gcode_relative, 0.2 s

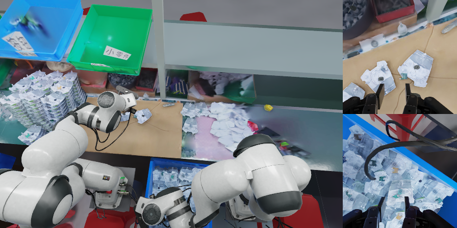R -120 91 67, 1 0 -100, 85 53 0, 35. L 394 318 187, 34 0 -94, -33 -94 -12, 39. Camera -49 31 1155, 40 3 -91, 8 -100 0

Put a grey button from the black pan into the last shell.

T1 G91 G1 X0.0 Y0.0 Z0.0 A0.0 B0.0 C0.0 S34.5
T2 G91 G1 X0.0 Y0.4 Z0.0 A0.0 B0.0 C0.0 S37.9
